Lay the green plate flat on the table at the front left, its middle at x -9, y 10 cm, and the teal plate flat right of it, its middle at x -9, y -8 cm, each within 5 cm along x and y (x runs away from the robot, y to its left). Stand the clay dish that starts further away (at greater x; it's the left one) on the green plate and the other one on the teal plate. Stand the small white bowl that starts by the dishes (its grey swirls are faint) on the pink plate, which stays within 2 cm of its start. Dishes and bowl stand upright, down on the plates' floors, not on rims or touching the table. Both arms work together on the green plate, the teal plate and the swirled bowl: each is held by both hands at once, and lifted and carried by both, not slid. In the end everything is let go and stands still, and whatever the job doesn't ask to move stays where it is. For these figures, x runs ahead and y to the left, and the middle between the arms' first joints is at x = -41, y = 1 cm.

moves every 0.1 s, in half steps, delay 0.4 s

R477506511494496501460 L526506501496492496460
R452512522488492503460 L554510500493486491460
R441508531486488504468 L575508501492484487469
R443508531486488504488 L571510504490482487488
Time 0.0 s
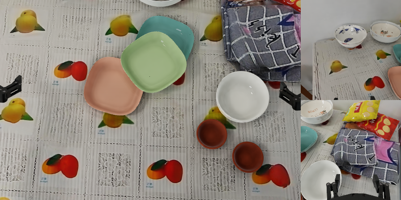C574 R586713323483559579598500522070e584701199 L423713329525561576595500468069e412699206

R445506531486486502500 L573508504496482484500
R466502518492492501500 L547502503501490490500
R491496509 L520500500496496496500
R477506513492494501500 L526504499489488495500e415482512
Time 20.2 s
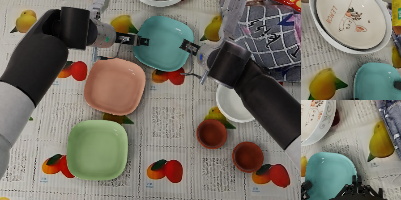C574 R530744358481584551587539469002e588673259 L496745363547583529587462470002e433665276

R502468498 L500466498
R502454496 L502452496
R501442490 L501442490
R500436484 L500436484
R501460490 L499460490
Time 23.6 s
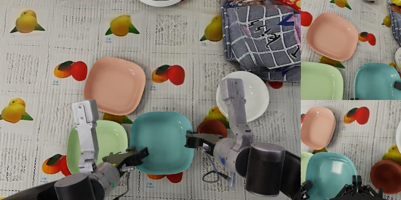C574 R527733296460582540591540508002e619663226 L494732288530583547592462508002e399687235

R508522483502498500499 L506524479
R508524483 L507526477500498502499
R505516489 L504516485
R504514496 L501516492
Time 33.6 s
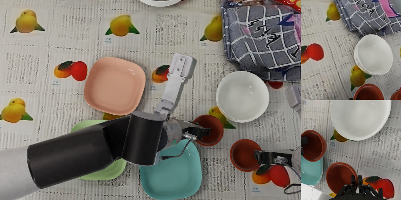C574 R564731285465591521594533512006e627639210 L527731303544585529587467464006e424682262

R450488484502490502495 L428504486500492500495
R448490486500490502495 L430502486500490500495
R447496492500490502495 L430502486498490500495
R443498495500490502495 L430502486498490498495
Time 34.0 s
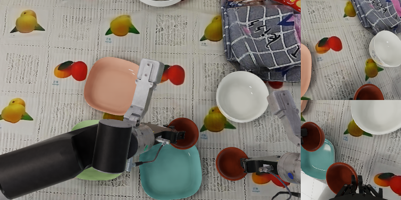C574 R555728281464591519593533517006e627640211 L513731301542585530589467469006e411681257

R443504497500490502495 L430504486500490498495
R441510499500490502495 L428504486500492500495
R446518504500490502495 L428504486498492502495
R446522506500490502495 L428504486498490502495
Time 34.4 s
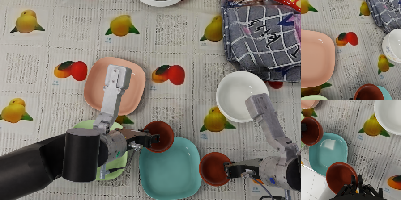C574 R545727278462591517591533523006e626645215 L499731299540585533591467475006e399677250

R451526510500492500495 L432506484500490500495
R453528510500492500495 L430508486500492500495
R457532511500492502495e471554526 L430514486498492500495
R465532508500494502495e474548517 L438516489498494500495
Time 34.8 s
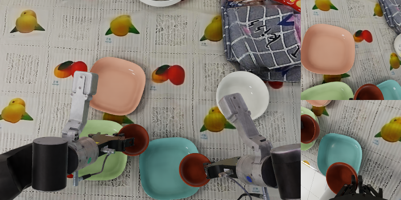C574 R535729279461591515589534530006e623654222 L485732296538585535592467481006e388671242

R476524501 L459514491
R486522500 L473518493500496502495
R490526499 L479524494e496500482
R490524497 L481528492
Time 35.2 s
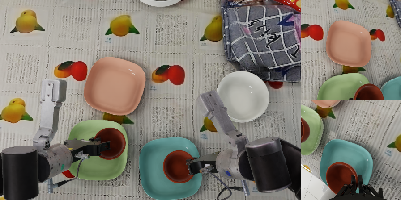C574 R526735282460591514588534535006e618663228 L472733294537585537593466486006e379664233

R492516497 L487518495
R496514498 L494516497
R498514498 L498516498
R500514496 L500518496
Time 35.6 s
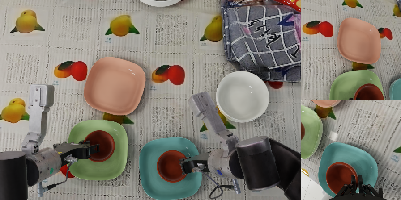C574 R523739282460590514587534535006e616668230 L466737293536585538593466487006e377661230

R498512496 L502516496
R498510496 L502512496
R498510498 L504512498
R500512498 L504514498
